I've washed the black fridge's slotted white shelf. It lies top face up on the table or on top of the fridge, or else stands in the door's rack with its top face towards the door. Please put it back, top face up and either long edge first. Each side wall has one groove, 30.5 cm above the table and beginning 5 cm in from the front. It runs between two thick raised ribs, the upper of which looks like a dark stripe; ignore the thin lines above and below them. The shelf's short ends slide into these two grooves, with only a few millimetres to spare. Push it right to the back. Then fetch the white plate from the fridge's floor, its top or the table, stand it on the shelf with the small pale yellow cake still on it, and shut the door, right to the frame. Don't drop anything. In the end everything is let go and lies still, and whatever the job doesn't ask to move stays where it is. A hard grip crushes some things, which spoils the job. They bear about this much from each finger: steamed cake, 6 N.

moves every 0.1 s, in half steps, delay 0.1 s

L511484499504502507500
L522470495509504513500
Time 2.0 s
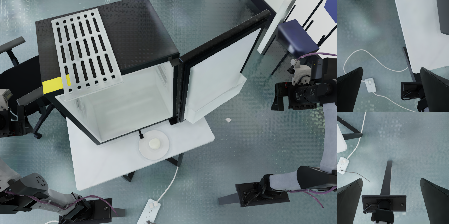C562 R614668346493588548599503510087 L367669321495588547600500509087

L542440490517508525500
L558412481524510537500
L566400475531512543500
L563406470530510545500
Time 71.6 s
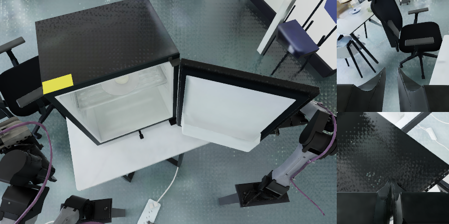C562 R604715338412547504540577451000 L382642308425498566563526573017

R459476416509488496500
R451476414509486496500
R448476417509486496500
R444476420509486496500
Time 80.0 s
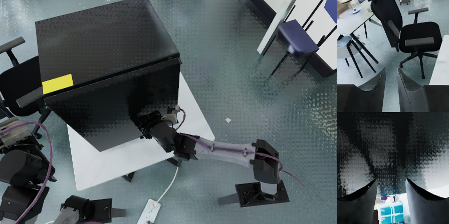C562 R468678337439519577521598493043 L382642308425498566563526573017

R515482438495486503517
R512488435496484501517
R511486433496484501510
R509480430495484503500
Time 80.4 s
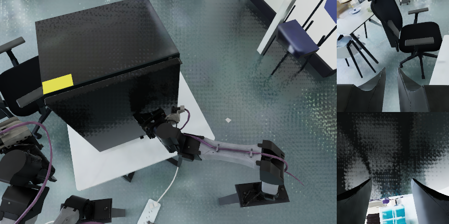C562 R471676337441518578520598493059 L382642308425498566563526573017

R510480428495484503500
R510484428495484503500
R509488430496482501500
R506490435496482501500
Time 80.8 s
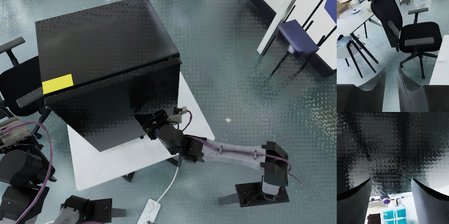C562 R473674335441517579519598493060 L382642308425498566563526573017

R503492439496482501500
R500494440496482501500
R500494440496482501500
R500494440496482501500
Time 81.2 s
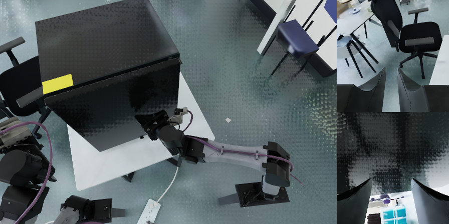C562 R474674335441517579519598493060 L382642308425498566563526573017

R500492440496482501500
R496488450495484503500
R495492470495488503500
R498502485498494501500
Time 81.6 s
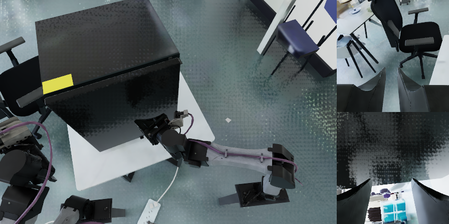C562 R474672329436518575519598493060 L382642308425498566563526573017

R498510493
R499508498
hold
hold
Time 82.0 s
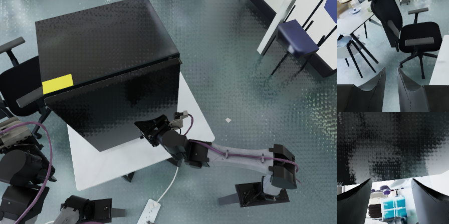C562 R474673327435519573519598492060 L382642308425498566563526573017

hold
hold
hold
hold
hold
